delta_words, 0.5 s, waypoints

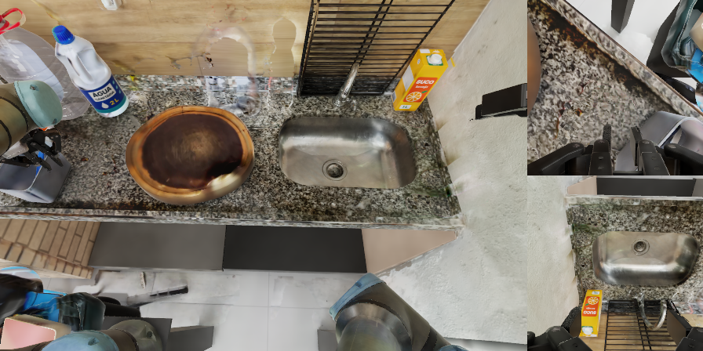R 361 325 273, 2 87 49, -100 1 2, 87. L -554 610 357, -1 100 -5, -81 -4 -59, 22. Camera 745, -1 89 46, 100 1 0

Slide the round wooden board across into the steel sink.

L right 66 down 20 away 1 tipaway 1 ccw 34 tipleft 1 open 1
